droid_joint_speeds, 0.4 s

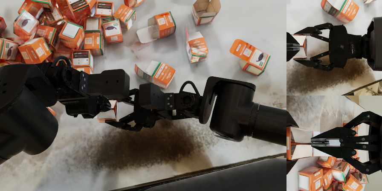R joints -25 -35 72 -96 -31 6 17, 353 87 58, 20 90 -39, 97 -22 -2, 47. L joints -43 50 -68 -124 -2 51 -68, 355 99 121, -8 -35 -93, -97 23 0, 0. Camera 164 41 828, 27 -6 -96, -20 -98 0

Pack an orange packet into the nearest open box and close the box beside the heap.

[0.00, 0.00, 0.00, 0.00, 0.00, 0.00, 0.00, 0.97, 0.14, 0.36, 0.39, 0.11, 0.42, -0.57, -0.02, 1.00]
